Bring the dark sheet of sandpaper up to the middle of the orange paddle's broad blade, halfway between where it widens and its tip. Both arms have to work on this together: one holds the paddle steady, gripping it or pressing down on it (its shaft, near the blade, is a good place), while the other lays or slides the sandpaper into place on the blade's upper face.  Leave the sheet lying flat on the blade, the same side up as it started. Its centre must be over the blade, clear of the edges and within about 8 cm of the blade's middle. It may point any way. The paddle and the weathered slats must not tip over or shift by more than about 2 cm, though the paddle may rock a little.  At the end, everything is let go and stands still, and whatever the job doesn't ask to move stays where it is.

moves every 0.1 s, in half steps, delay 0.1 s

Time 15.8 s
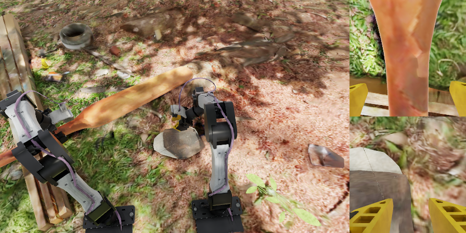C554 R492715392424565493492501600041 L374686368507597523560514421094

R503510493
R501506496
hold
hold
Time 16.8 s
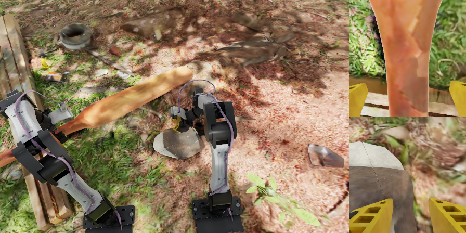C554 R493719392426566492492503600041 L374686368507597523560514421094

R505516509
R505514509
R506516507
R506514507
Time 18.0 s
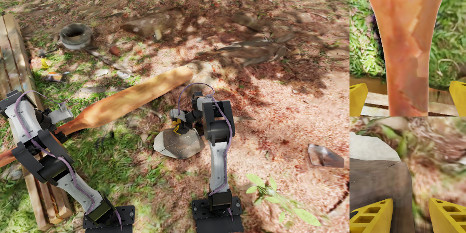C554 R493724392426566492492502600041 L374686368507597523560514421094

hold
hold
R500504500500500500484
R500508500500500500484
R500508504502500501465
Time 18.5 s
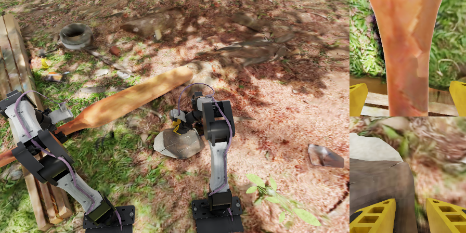C554 R493724391425566490492506600027 L374686368507597523560514421094

R500506511506500500473
R503508510505500498489
R503508508503500497492
R503508508503500497492
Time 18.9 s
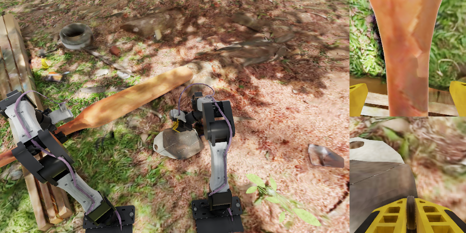C554 R492724392425565492492504600008 L374686368507597523560514421094

R503508508503500497492
R503508508
R503508508
R503508508
R504508506
R504508506
R504508506
R504508506
R502508505
R504508506
R504508506
R502508505
R504508506
R504508506
R502508505
R504508506
R504508506
R504508506
R502508505
R504506506
R502500505 L499512502496500499500
R502490505 L497522501494498500500
R502478505 L497522501
R502466505 L498514499
R502450505 L496506499497498501476
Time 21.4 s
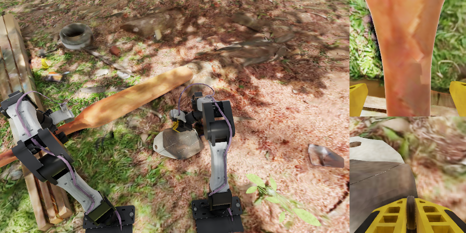C554 R492724392425566491492504600008 L375689369509597522560512421094

R502436505 L496504499497498501476
R502424505 L496504499497498501468
R499414502 L496504499497498501481
R496416499 L496502499497498501490
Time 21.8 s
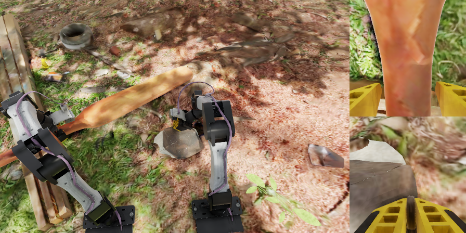C554 R493722393427568491492504600008 L375689369509597522560512421057

R496416494502500505492 L496502499497498501486
R497420492 L496500499499498502486
R497422492 L497500497499498504493
R496422494501500507492 L497500497497498501493
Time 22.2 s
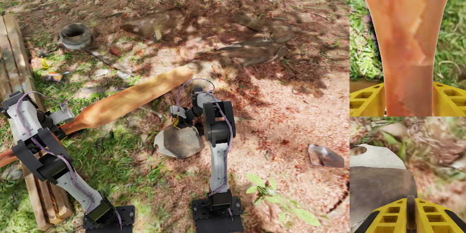C554 R493718393428568491492504600008 L375689369509597522560512421047

R494422493501500507492 L497500497497498501493
R494422493503500508492 L497500497
R495422491503500508492 L497500497
R495426491503500508492 L497500497
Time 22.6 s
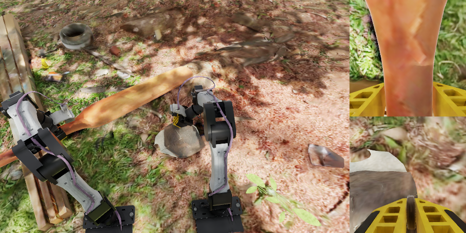C554 R493715393428568491492504600008 L375689369509597522560512421047

R494432493503500508492 L497500497
R494436493503500508492 L497500497
R494440493503500508492 L497500497
R494440493503500508492 L497500497
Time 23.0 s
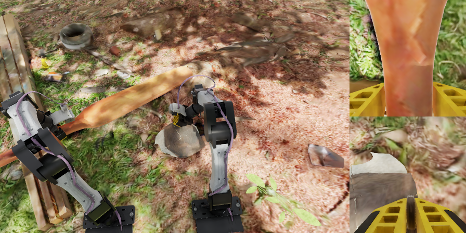C554 R493714393428568491492504600008 L375689369509597522560512421047

R494440493503500508492 L497500497
R494440493503500508492
R493440495503500508492
R493440495503500508492
R495444496504500506492
R494454493501500507492
R494460493501500507492
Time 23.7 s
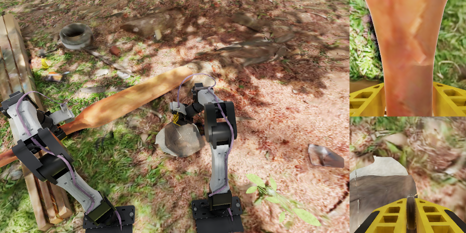C554 R493711393427568492492503600008 L375689369509597521560512421047

R494462493501500507492
R494462493501500507492
R494462493501500507492
R496462494501500507492
R494462493501500507492
R493464495501500507492
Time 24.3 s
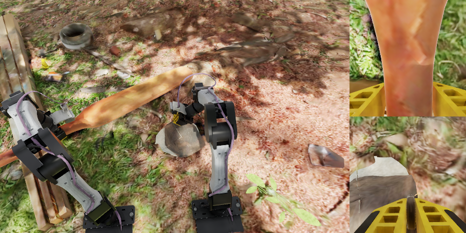C554 R493710393427568492492503600008 L375689369508597521560512421047

R495470496500500506492
R495474496500500506492
R494474498500500506492
R494474498500500506492
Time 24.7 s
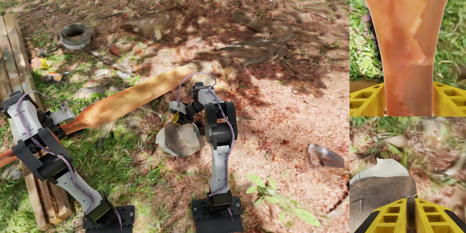C554 R493709393427568492492503600008 L375689369508597521560512421047

R494474498501500507492
R494476498501500507492
R494476498501500507492
R494476498501500507492
R494462498501500507492
R494448498501500507492
R494426498501500507492
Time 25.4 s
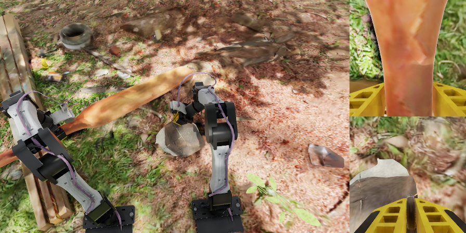C554 R493709393427568492492503600008 L375689369508597521560512421047

R495408496501500509492
R496390494501502509492
R496380488498502510492
R495372485496504509492
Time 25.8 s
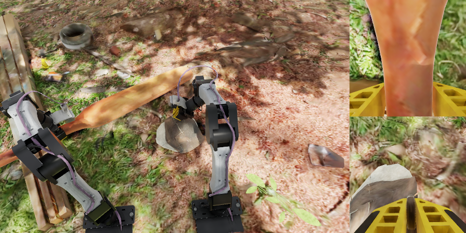C554 R493699395427568494492501600008 L375689369508597521560512421047

R496368483494506510492
R496366479492510510492
R494368476489512511492
R490368472487516510492
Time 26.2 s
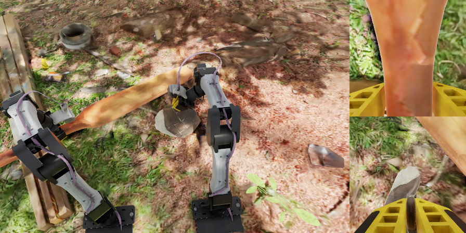C554 R493679396426567498494497600008 L375689369508597521560512421047

R487368473489518511492
R481370471489524511492
R471370469489528511492
R458374466488534513492
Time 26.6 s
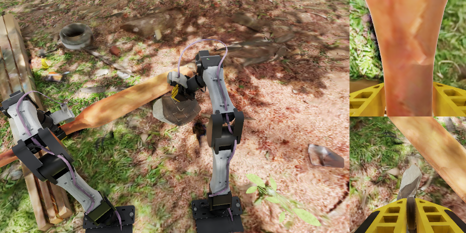C554 R491661395425566505505498600008 L375689369508597521560512421047

R450378469490538513492
R442390472492546514492
R435396485498552514492
R425408494502556516492
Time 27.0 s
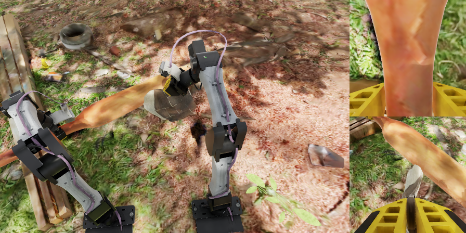C554 R483646390424563514519502598008 L375689369508597521560512421047

R417420503504560517492
R415438518506560517492
R417448529507560520492
R439456538508552518492
